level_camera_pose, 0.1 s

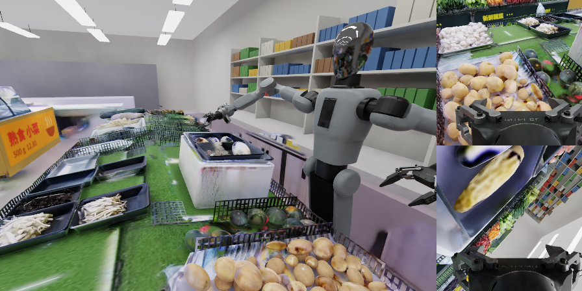R -124 271 1425, -69 18 -70, 37 -75 -56, 102. L 484 297 507, -83 55 3, 4 1 100, 102. Camera 593, 0 29 96, 100 0 0
R469568606431518430537425444102 L621574377417555503504501600102

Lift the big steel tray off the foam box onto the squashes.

R473570616441541431538439431102
